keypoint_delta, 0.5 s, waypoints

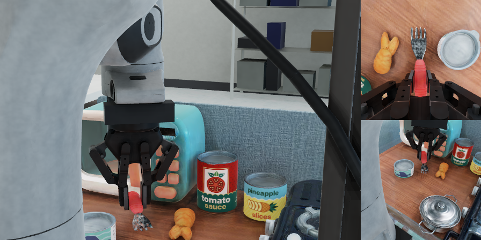R -69 287 672, -1 100 -1, -98 -1 -21, 19. Camera 332, 0 24 97, 100 0 0

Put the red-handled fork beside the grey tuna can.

R498520505484501498521501505
